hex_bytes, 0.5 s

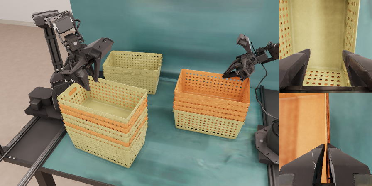R 336 598 901, -76 62 19, 31 10 94, 2. L -171 470 685, 24 97 -1, -41 10 -91, 40. Camera 807, -2 60 80, 100 4 0

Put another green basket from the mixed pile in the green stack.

7FD7FA8068007FD7FFFFF8198F27DA8017FC8046C4
